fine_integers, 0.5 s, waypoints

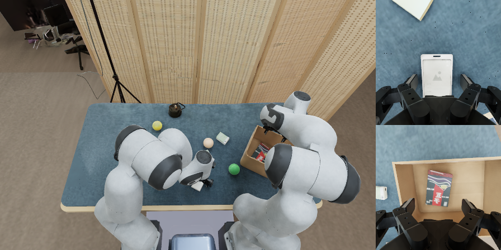R 462 -434 201, -1 1 -100, -52 -85 0, 85. L 271 -42 12, 1 -1 -100, -47 -88 0, 77. Camera -136 39 1189, 56 -1 -83, 1 -100 2
46220,-43382,20079,-30208,8483,162,8470,27070,-4211,1189,30447,-7531,155,7738

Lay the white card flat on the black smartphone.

46296,-43478,20016,-30255,8411,103,8454,26961,-3556,2473,30458,-7714,48,7779
